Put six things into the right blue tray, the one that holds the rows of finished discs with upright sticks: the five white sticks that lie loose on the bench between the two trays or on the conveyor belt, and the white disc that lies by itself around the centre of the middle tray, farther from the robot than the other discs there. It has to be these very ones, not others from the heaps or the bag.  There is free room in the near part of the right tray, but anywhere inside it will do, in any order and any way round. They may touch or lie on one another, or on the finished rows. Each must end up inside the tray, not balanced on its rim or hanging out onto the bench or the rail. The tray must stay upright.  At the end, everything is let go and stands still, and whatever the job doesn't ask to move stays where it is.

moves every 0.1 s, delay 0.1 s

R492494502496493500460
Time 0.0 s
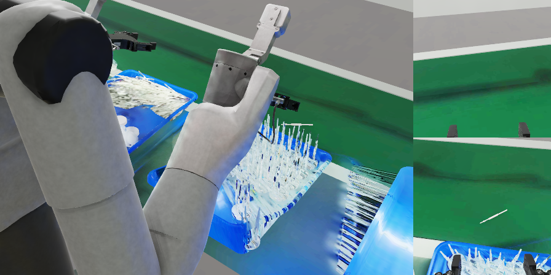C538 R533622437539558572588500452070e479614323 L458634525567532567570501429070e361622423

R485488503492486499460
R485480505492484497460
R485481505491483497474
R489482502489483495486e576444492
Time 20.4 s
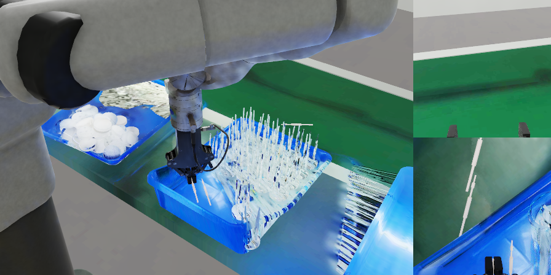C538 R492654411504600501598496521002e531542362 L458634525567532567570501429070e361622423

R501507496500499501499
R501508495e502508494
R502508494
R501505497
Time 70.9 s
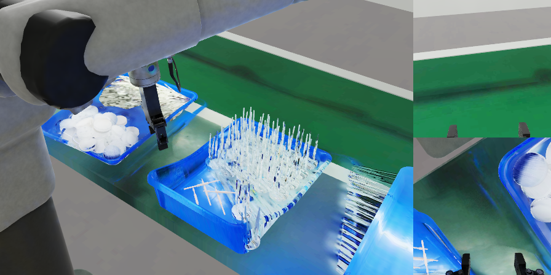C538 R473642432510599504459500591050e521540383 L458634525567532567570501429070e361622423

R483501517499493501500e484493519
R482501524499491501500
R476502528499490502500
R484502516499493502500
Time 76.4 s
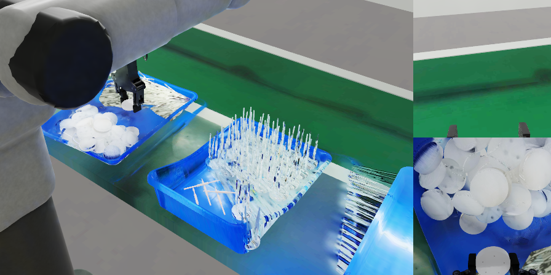C538 R457643462500600500428500569037e502550403 L458634525567532567570501429070e361622423

R522495469e525475480
R520495479
R518496479
R519498473
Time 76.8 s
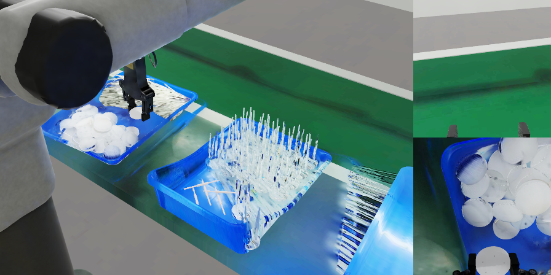C538 R463642451500600500428500569037e510544396 L458634525567532567570501429070e361622423

R522498468e520482477
R516498478e512481484
R518498479
R519499473
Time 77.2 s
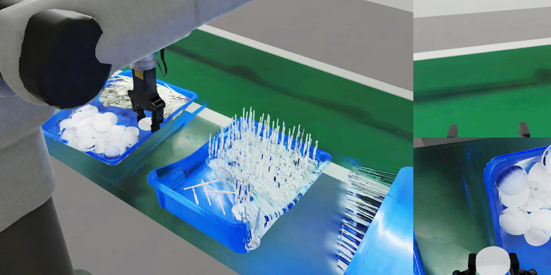C538 R469641441500600500428500569037e517539389 L458634525567532567570501429070e361622423

R522500468
R516499478
R516501478
R518502473
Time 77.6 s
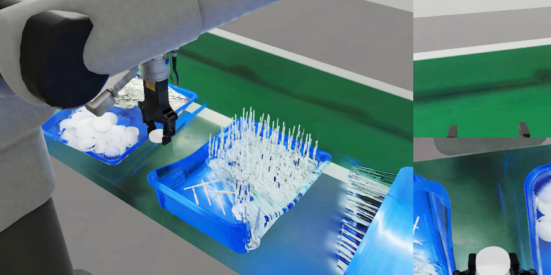C538 R475641432500600500428500569037e522536381 L458634525567532567570501429070e361622423

R520503467e514492470
R514501477
R515503478
R518506474
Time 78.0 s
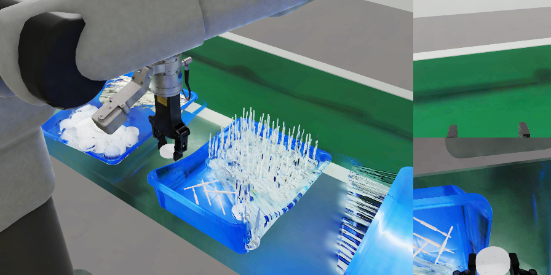C538 R482643420500600500428500569037e527534371 L458634525567532567570501429070e361622423

R520508468
R513505477
R511508480e509513473
R512512480e509517472
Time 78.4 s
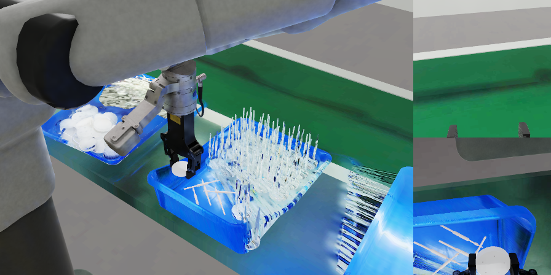C538 R488645410501600500428500569037e531534361 L458634525567532567570501429070e361622423

R509514478
R507512482
R506509486
R503509490e503515485
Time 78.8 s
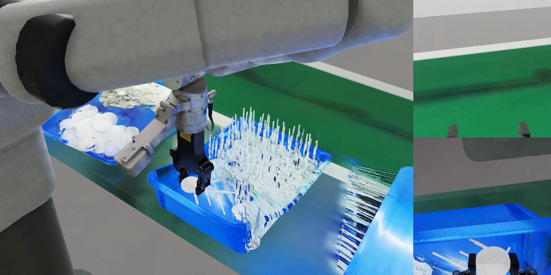C538 R492650404501600501428500569037e533539353 L458634525567532567570501429070e361622423

R501509494e503517487
R500510495
R501508496
R501507497
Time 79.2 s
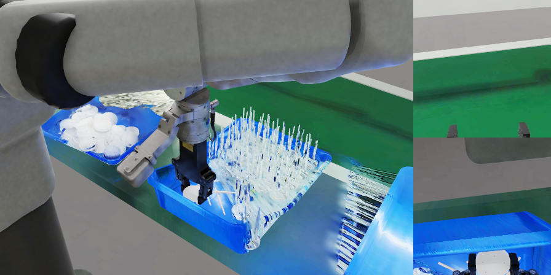C538 R493653402500600500428500569037e534543350 L458634525567532567570501429070e361622423

R502508496
R502508496e501511493
R502505497500501500514e501510492
R500502498500501501512
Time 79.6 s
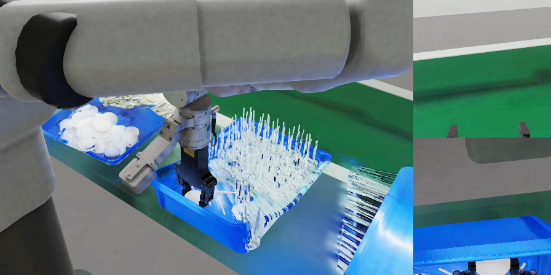C538 R494656401500600500428500569037e534545349 L458634525567532567570501429070e361622423

R501500499500500500510
hold
hold
hold
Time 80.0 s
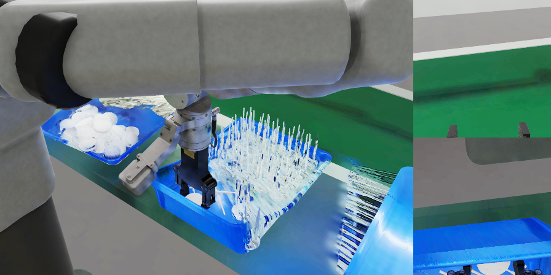C538 R494656401500600500428500569047e534546348 L458634525567532567570501429070e361622423

R501475500
R500451500
R502439505
R503438505
R503462506
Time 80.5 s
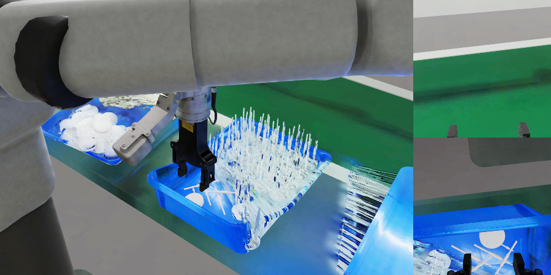C538 R493641399500600498428501569047e534540342 L458634525567532567570501429070e361622423

R503487506
hold
hold
hold
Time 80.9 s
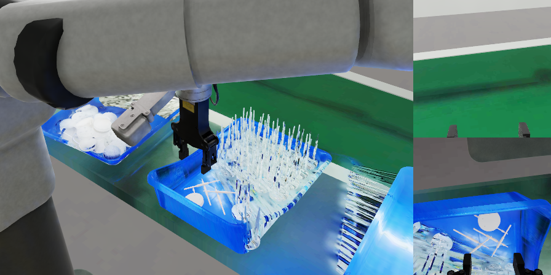C538 R494632401500600500428500569047e533537338 L458634525567532567570501429070e361622423

hold
hold
hold
hold
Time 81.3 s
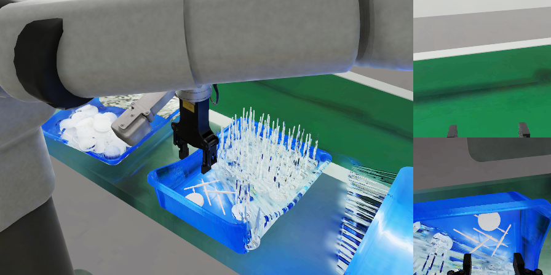C538 R494631401500600500428500569047e533537338 L458634525567532567570501429070e361622423

hold
hold
hold
hold
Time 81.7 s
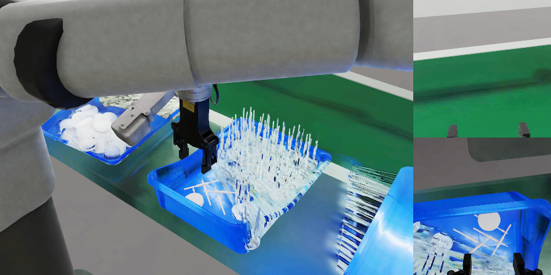C538 R494631401500600501428500569047e533537338 L458634525567532567570501429070e361622423

hold
hold
hold
hold
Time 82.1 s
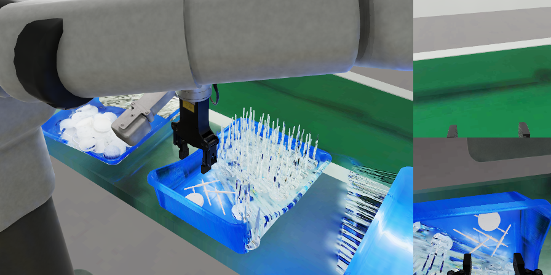C538 R494631401500600500428500569047e533537338 L458634525567532567570501429070e361622423

done
